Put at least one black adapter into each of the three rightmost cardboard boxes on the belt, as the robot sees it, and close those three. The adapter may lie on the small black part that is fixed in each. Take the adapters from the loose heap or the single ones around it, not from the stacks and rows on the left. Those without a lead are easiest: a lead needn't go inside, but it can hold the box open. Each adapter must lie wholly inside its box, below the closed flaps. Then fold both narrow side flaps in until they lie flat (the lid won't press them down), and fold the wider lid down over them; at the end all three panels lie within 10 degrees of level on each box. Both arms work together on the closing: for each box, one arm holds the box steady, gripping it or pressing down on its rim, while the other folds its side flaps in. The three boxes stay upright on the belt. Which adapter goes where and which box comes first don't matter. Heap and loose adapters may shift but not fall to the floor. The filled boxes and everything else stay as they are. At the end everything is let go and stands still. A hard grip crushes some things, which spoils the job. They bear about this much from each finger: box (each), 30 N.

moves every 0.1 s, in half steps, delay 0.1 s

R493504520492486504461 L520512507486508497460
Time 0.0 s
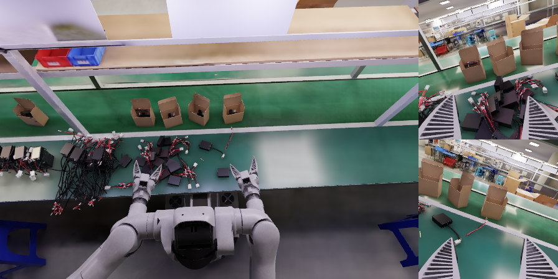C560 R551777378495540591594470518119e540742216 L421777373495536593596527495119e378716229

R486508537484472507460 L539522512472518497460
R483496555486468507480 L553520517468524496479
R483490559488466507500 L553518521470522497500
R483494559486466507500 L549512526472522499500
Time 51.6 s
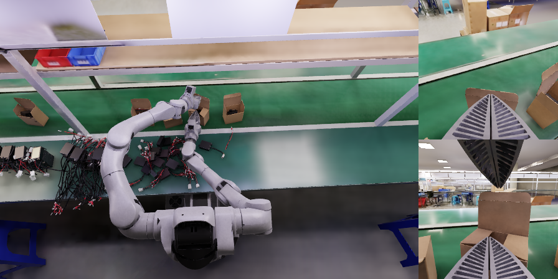C560 R485796474511518598599502488000e520766320 L487771483529561574593500463000e418682356

R500510498 L498494504
R500510498 L498496504
R500510498 L500496502
R500510498 L500494502
R500510498 L498496504
R500510498 L500496504
R500510498
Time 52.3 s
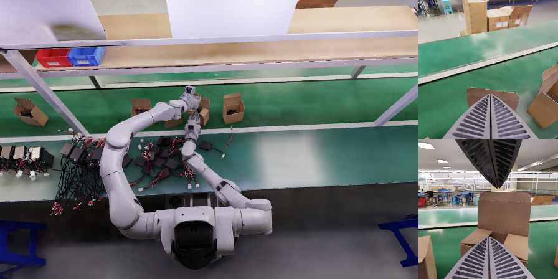C560 R485796474511518598599502488000e520766320 L487771484529560574593500464000e418682356

R500510498
R500510498
R500510498
R500510498
R500510498
R500510498
R500494498 L513498525
R500478498 L528498549
R504482500 L537508556
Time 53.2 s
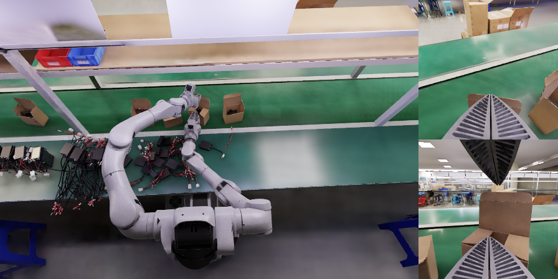C560 R484795474511519598599502488000e520766319 L488769488529559575593500464000e422683357

R506494500 L539512554
R503494472 L530534538
R501486446 L523556519e562554505
R497488432 L512572505e536554502
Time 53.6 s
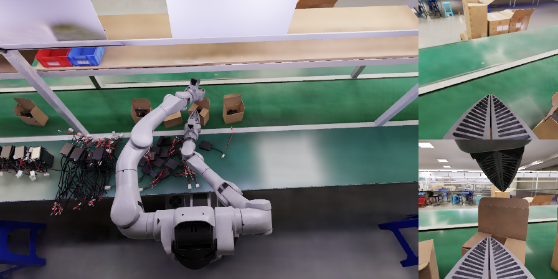C560 R485792471511519597599502488000e522768316 L494771499529559576593500464000e439689360

R501490430e509530430 L502586494
R515488437496496498500e516530427 L489558469
R527492439490492500500 L478526453
R550490464488490497500 L465504446
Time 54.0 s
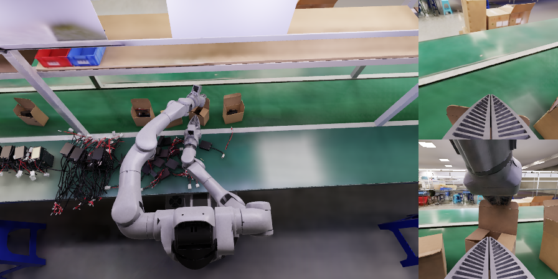C560 R486788459510521597599501490000e526774305 L495783496529560575593501463000e438696360

R563492485484488497500 L461500446
R566488501484486495500e542512494 L463506448
R564488507486486495500e536506506 L465516448
R562490507486486495500 L468532454
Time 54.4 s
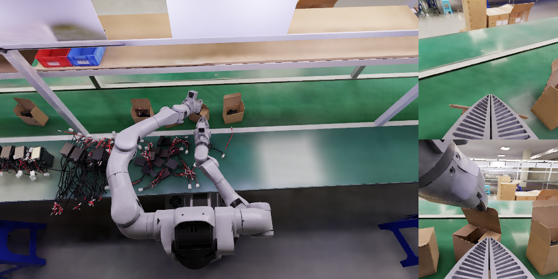C560 R498786457502531595600499499000e536778301 L489784485529560575593500463000e420693358

R562488509484486495500 L472540463
R564482511486486495500 L479546471
R561480513486486497500 L483546477
R563480513486486495500 L491536486
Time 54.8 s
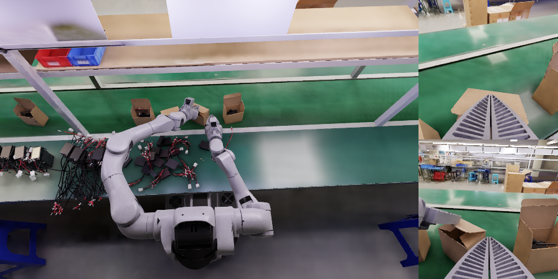C560 R512786459493542591600497509000e545777307 L484790478529560575593500464000e412696356

R561478515486486495500 L492528492
R563478515486486495500 L491490484
R565478515488486495500 L487458473502500500500
R567482515486488495500 L509454472504500498500e463492484
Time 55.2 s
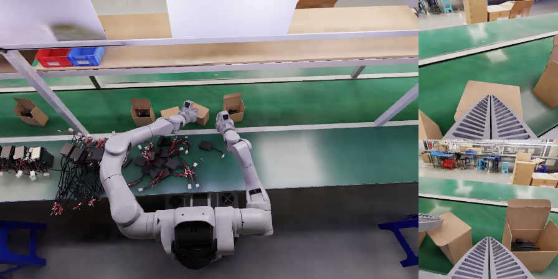C560 R524783462485552584598496519000e555773318 L483791475529560575593500464000e410697356

R569484515486488493500 L535466472506500496500
R567480517486486495500 L554500467508502496500
R573480518486488495500e592434553 L563510473510504496500
R577476520486488493500e596424547 L571512475510504494500
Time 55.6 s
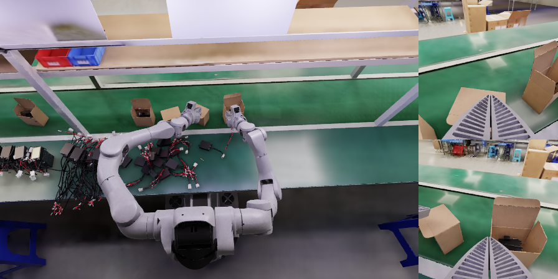C560 R536782464478561576595497530000e569764329 L490784471531554579593500463000e406698354

R581476522488488493500 L571514473508504494500
R581472522488490495500 L571516473508504494500
R577474520488490495500 L571514473510504496500e526552505
R577470526488488495500e565402531 L573514474510504496500e528556503
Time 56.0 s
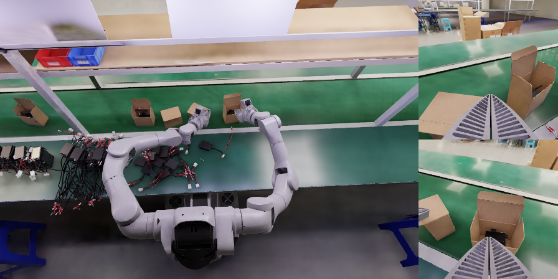C560 R549781466473571565592499540000e584749337 L504784468534546582592500461000e412704356

R582468534490490494500e550398535 L572524469506504494500
R579460554494494496500 L569520471508502494500
R561468565496494498500 L571512475510502494500
R530476574 L573514474508504496500
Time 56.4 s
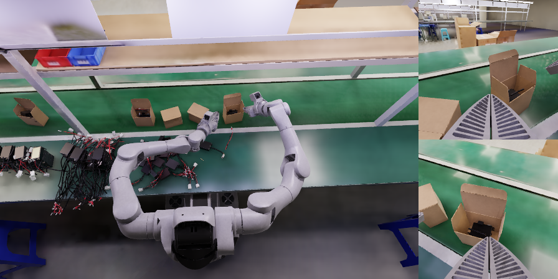C560 R562782472470578555588500547000e591733344 L518786464537538585592500460000e418713357

R508482578 L571512475508504496500
R492498576 L571512477510504494500e544552494
R488502574 L571514479510504494500e549556490
R488494547 L566526493506502496500
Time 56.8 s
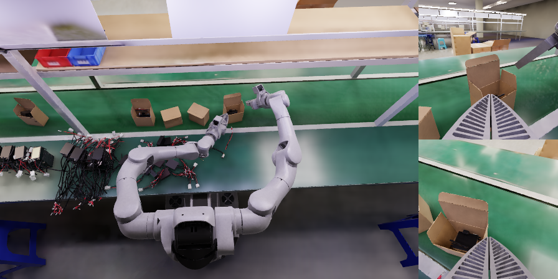C560 R566783485470578555588500547000e581725354 L533786460541530586590500457000e428721357

R487484521 L568524511506502496500
R496492506 L553518529
L532518534
L520512533
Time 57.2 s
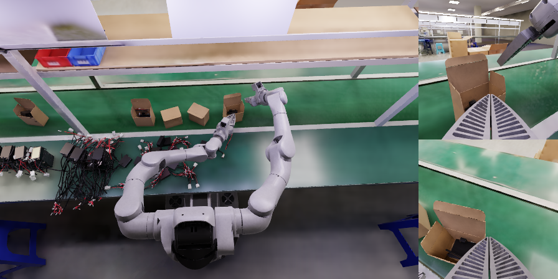C560 R564782489470577555588501548000e575722358 L543790464542525587590500456000e440727355

L513510517
L509510514e518514493
L507512518e520514491
L505520512
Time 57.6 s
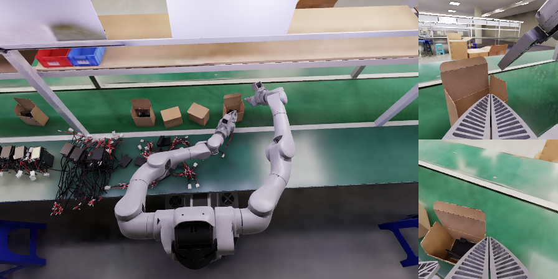C560 R564782489470577556588500548000e575722358 L545790470542525587590500457000e446728354

L507514510
L506508508
L504508506
L504508506
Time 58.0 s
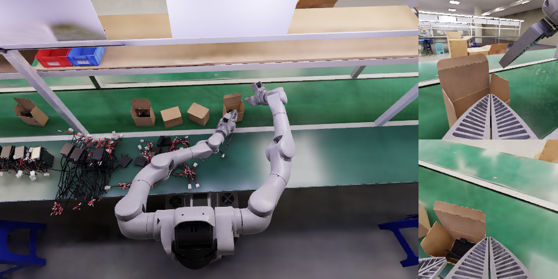C560 R564782489470577556588500548000e575722358 L546792473542525587590500457000e450729353

L506508508
L506506506
L504504504
L502504500
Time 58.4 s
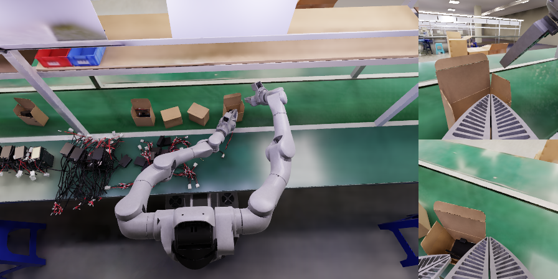C560 R564782489470577556588500548000e575722358 L547792474542525587590500457000e452729353

L502504498
L502504498
L502504498
hold
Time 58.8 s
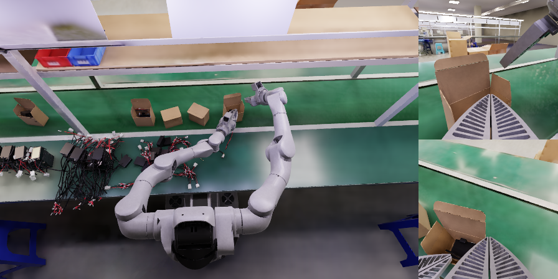C560 R564782489470577556588500548000e575722358 L547792475542525587590500457000e453729352

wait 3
R500508500 L502516502
R502516502 L502530504
R502524502 L502532502
R502526500 L504528498
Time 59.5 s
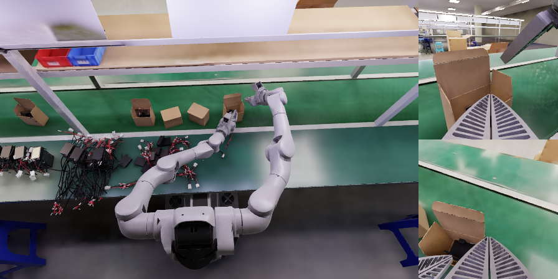C560 R564783490470577556588500548000e574722358 L547796475542526587590499457000e457730351

R498536498 L504516498
R498546496 L502514496
R477540489 L500512494
R455526484 L500512494
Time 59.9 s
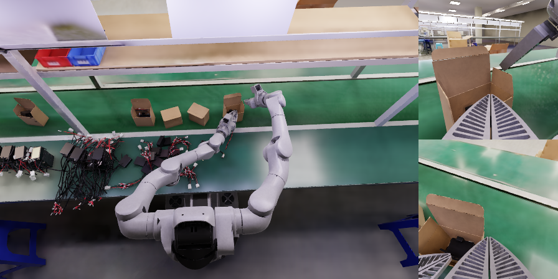C560 R563789491470577556588499548000e573724358 L547797476542524587590499457000e460731349

R455526480 L500512494
R469534482 L500512496
R479536487 L500512496
R483536489 L500512496
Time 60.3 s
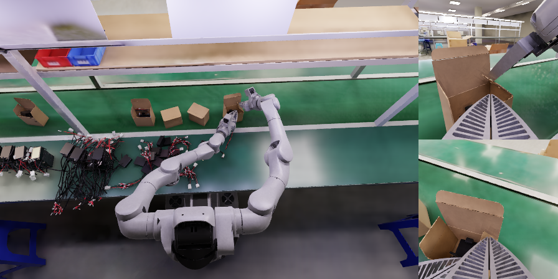C560 R556793489470577556588499548000e574729356 L547797476542524587590499457000e460731349

R469502486494494498500 L500512494
R457468486490486496500 L500512494
R454444490490484496500 L500512496
R458438494490488496500 L500512496
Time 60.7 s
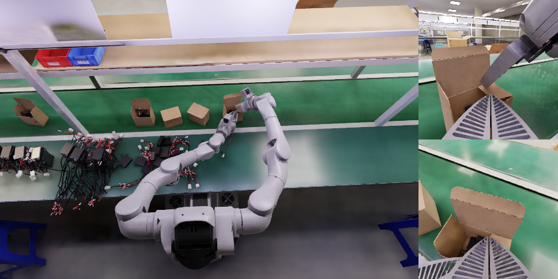C560 R549793485468580550584499554000e571727358 L547797476542524587590499457000e460731349

R450448492492490496500 L500512496
R442456491496492496500 L500512496
R439478485 L500512494
R435492481 L500512494
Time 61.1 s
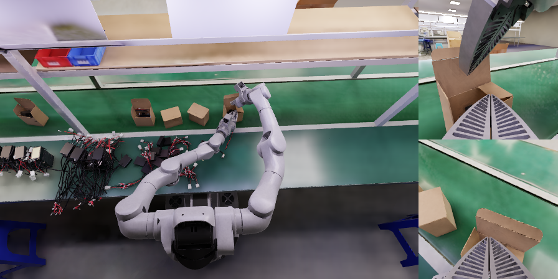C560 R539784484468583545580499559000e565720362 L547797476542524587590499457000e460731349

R431502477 L500512496
R433506475e480522497 L500512496
R457524482 L500512496
R483548487 L500512496
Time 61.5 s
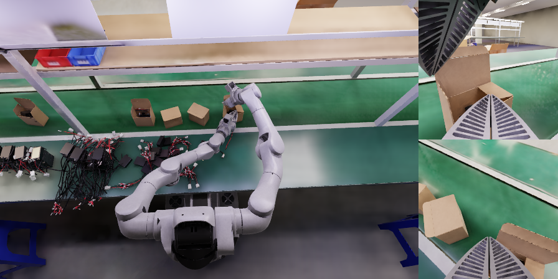C560 R526782481468583545580498560000e564723361 L547797476542524587590499457000e460731349

R506548496 L500512494
R516540503 L500512494
R538530508 L500512494
R552520509 L500512496
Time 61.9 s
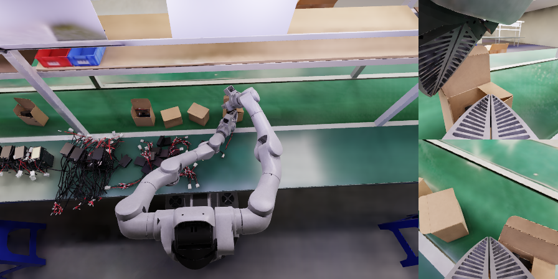C560 R527790481468583544580499560000e563726360 L547797476542524587590499457000e460731349

R552518511 L500512496
R538520510 L500512496
R526528505 L500512496
R520530505 L500512496
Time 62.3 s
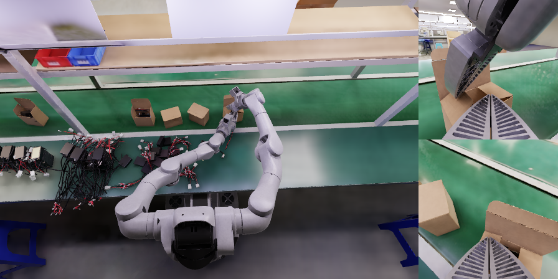C560 R535794483468584544580499560000e564725360 L547797476542524587590499457000e460731349

R512496503 L500512494
R512460501 L500512494
R514438505502508502500 L500512494
R520438507504516502500 L500512496
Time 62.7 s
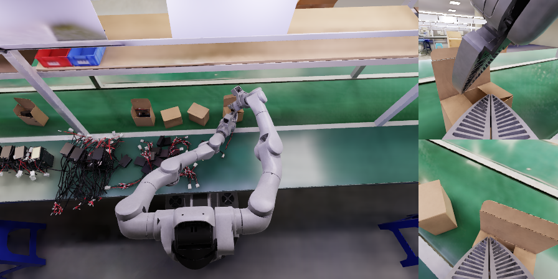C560 R538791484468583545581499559000e564724361 L548797476542524587590499457000e460731349

R520448503506524504500 L500512496
R518460501508530506500 L500512496
R512490493502518504500 L500512496
R509502488500514502500 L500512494e496510498
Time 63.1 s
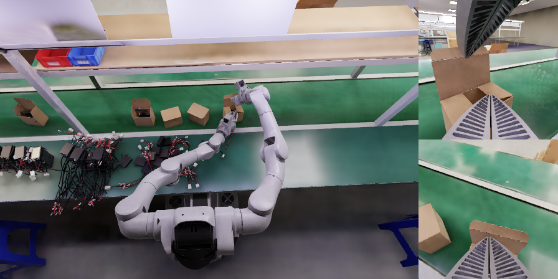C560 R541778486474579555589498545000e568726359 L547797476542524587590499457000e460731349

R510484498504520504500 L500512494e494510498
R502488496504518504500 L498514494
R494504490500510502500 L498512496
R494504492500508502500 L498512498
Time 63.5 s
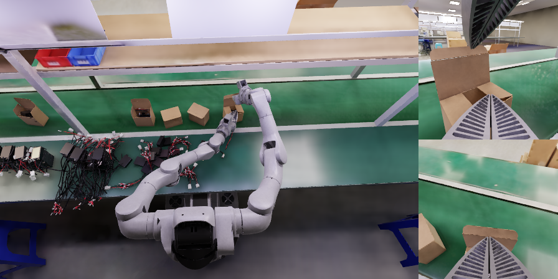C560 R545774487480577561594498534000e567730358 L548797476542524587590499457000e460732349

R498496496500508504500 L498512498
R496496496500508504500 L498512496
R496496496500508502500 L498512496
R494500494500506502500e504506496 L498512496
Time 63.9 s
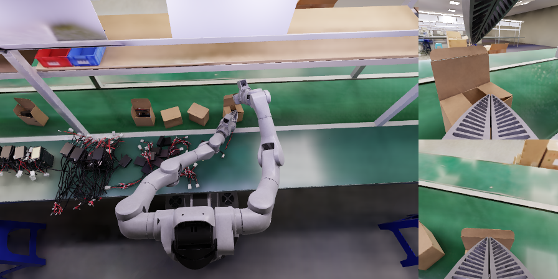C560 R545772487483575564596499527000e565732357 L548797476542524587590499457000e460732349

R500498496502506502500e506506496 L498512496
R508496498502508502500 L498512496
R504496500502506502500 L498512496
R498502496 L498512496
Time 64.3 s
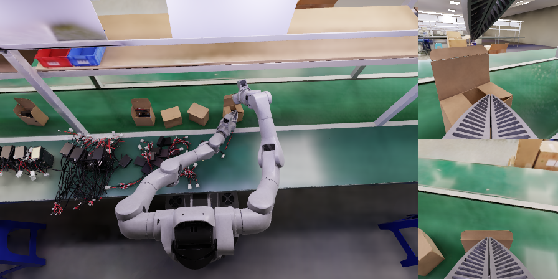C560 R546770487486574566597499522000e565733357 L548797476542524587590499457000e460732349

R496506494 L498512496
R498506496 L498512496
R500506496 L498512496
R500506496 L498512496
R500504496 L498512496
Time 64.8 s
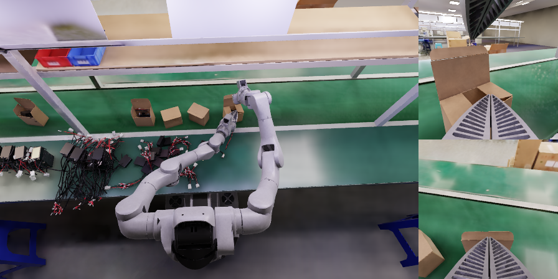C560 R546770487486574566598499522000e565734357 L548797476542524587590499457000e460732349

L498512496
L498512496
L498512498
L498512498
L498512496
